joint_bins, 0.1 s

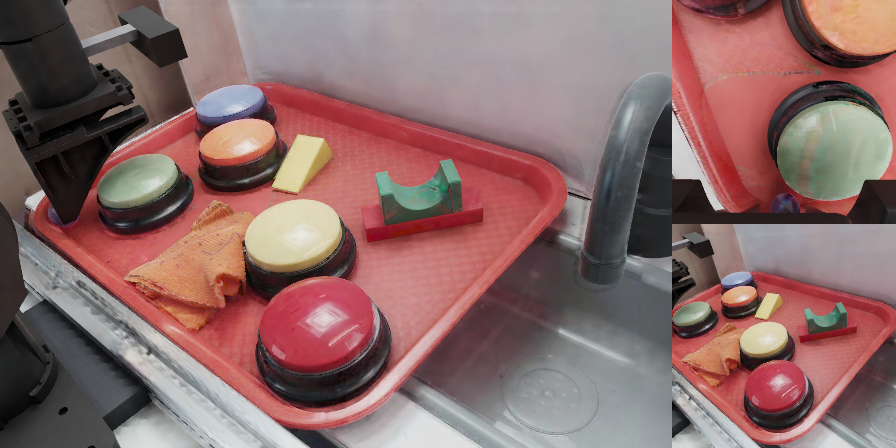R joints 44 84 44 -51 0 55, 113 161 32, 0 0 -100, -18 -98 0, 39. Camera 28 -362 313, 46 64 -62, 72 -68 -16

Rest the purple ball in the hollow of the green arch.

128 128 128 128 128 128 134
